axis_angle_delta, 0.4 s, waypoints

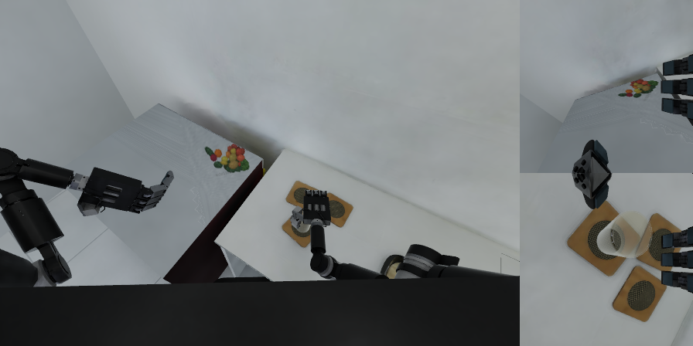R 466 -204 119, -21 2 -98, -65 74 15, 114, tips -110 -43 143, -160 -172 130, -136 -195 130, -108 -212 123. L 474 429 433, 90 31 -32, 30 -95 -9, 114, tips -112 41 144, -161 174 130, -136 197 129, -110 216 121. Base. Camera 43 -2 1058, 59 -1 -81, -2 -100 0

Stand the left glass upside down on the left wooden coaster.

right position: -0.2 -0.3 2.6; rotation: 0.77 -0.52 -0.38 0.4; thumb: 0.0 0.0 0.0; index: 0.0 0.0 0.0; middle: 0.0 0.0 0.0; ring: 0.0 0.0 0.0
left position: 0.2 0.0 -0.1; rotation: -0.28 -0.95 0.14 0.5; thumb: 0.0 0.0 0.0; index: 0.0 0.0 0.0; middle: 0.1 -0.1 0.0
base: 0.0 0.0 -0.2
